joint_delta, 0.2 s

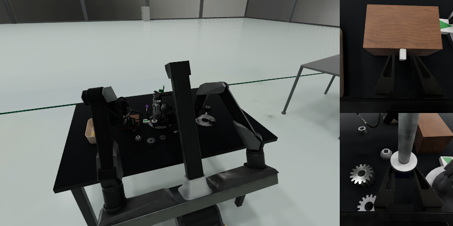R joints 47 114 -54 -51 20 -31, 321 82 80, 25 92 -30, 97 -26 2, 22. L joints -19 89 -30 -46 9 2, 396 235 62, 76 -15 -64, -19 -98 1, 24. Camera -512 246 680, 81 -25 -53, -29 -96 0

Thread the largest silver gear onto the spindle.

R500500500500500500478 L496472515518498503501
